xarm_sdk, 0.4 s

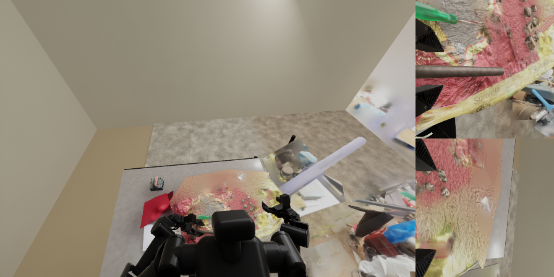R 369 -329 177, 77 24 -60, 28 -96 -2, 103. L 225 127 55, -4 -70 -71, -100 7 -1, 49. Camera -117 77 1276, 71 0 -71, -1 -100 -1
right.set_servo_cartesian([369.0, -329.0, 177.1, -178.5, -53.2, 15.2])
right.set_gripper_position(850)
left.set_servo_cartesian([225.0, 127.0, 54.9, -179.0, -44.8, -94.9])
left.set_gripper_position(402)

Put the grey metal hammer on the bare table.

left.set_servo_cartesian([221.2, 126.5, 27.7, -180.1, -44.8, -94.0])
left.set_gripper_position(408)
